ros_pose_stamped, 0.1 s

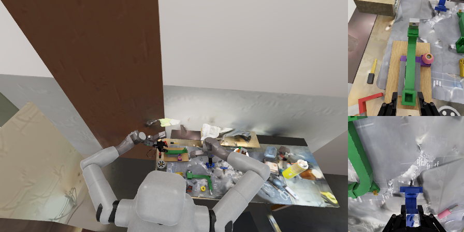R 416 -307 68, -3 -24 -97, 100 -6 -1, 20. L 493 48 109, 13 -70 -70, -98 -19 0, 34. Camera -102 -39 1193, 65 4 -76, 8 -100 2
right_pose: {position: {x: 0.4157, y: -0.3065, z: 0.0682}, orientation: {x: 0.722, y: 0.681, z: -0.093, w: 0.079}}
right_gripper: {position: 0.0199}
left_pose: {position: {x: 0.4931, y: 0.0480, z: 0.1094}, orientation: {x: 0.711, y: -0.588, z: 0.296, w: 0.247}}
left_gripper: {position: 0.0344}

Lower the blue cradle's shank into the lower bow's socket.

right_pose: {position: {x: 0.4181, y: -0.3074, z: 0.0911}, orientation: {x: 0.722, y: 0.681, z: -0.090, w: 0.083}}
right_gripper: {position: 0.0069}
left_pose: {position: {x: 0.4929, y: 0.0481, z: 0.1093}, orientation: {x: 0.711, y: -0.589, z: 0.296, w: 0.247}}
left_gripper: {position: 0.0345}
